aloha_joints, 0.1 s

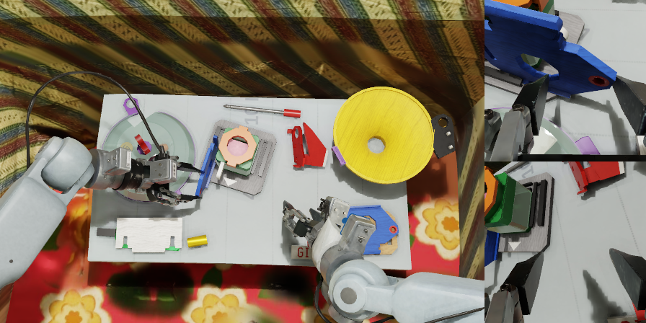R joints -12 34 -78 120 107 24 41, 369 -101 85, 58 29 -76, -11 -90 -42, 62. L joints 47 -45 8 -82 -12 3 58, 408 110 59, 8 -76 -64, -99 -11 1, 56. Camera 117 -5 1316, 27 2 -96, 7 -100 0
[0.813, -0.781, 0.145, -1.434, -0.215, 0.046, 1.018, 0.55, -0.209, 0.593, -1.362, 2.100, 1.872, 0.427, 0.713, 0.61]

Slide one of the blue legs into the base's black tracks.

[0.750, -0.825, 0.156, -1.370, -0.199, 0.051, 1.044, 0.55, -0.209, 0.593, -1.362, 2.100, 1.872, 0.427, 0.713, 0.61]
